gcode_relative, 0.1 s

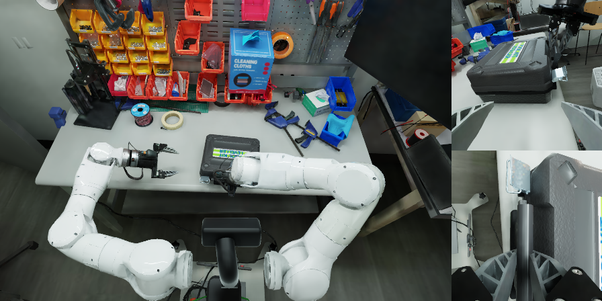R 380 -4 95, 34 23 -91, 94 -9 33, 12. L 447 219 117, 12 -92 -37, -98 -5 -19, 78. Camera -119 22 1061, 56 -1 -83, 1 -100 2

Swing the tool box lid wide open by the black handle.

T1 G91 G1 X-4.7 Y-0.7 Z0.4 A0.0 B0.1 C0.4 S0.6
T2 G91 G1 X0.0 Y0.0 Z0.0 A0.0 B0.0 C0.0 S79.2
